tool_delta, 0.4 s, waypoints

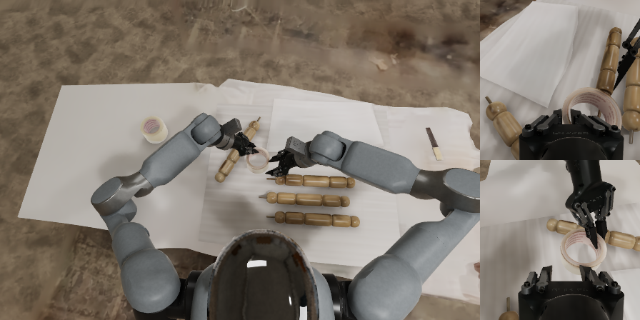R 39 1096 451, -55 82 16, 28 0 96, 46. L -4 1135 542, 57 81 14, 25 -1 -97, 16. Camera 1277, -6 91 40, 100 6 0

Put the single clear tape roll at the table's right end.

R499500500500500501499 L495504522500498502484
